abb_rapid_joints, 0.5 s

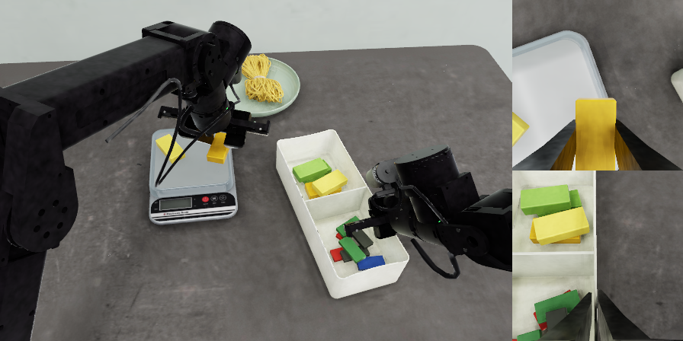R joints 26 71 28 -2 10 10, 301 -198 59, 67 13 -73, 19 -98 0, 5. L joints -32 125 113 -55 -6 -12, 444 39 88, 33 -10 -94, -33 -94 -2, 28. Camera -73 29 609, 65 -6 -76, -10 -100 0
T_ROB_R: MoveAbsJ [26.2,70.6,27.8,-2.4,10.4,9.7], vmax, fine, tool0;
T_ROB_R: g_MoveTo 4.7;
T_ROB_L: MoveAbsJ [-32.2,125.5,112.6,-54.8,-6.4,-12.4], vmax, fine, tool0;
T_ROB_L: g_MoveTo 28.4;

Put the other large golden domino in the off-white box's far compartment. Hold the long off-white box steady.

T_ROB_R: g_MoveTo 0.0;
T_ROB_L: MoveAbsJ [-43.8,135.0,130.4,-60.6,2.3,10.1], vmax, fine, tool0;
T_ROB_L: g_MoveTo 0.1;
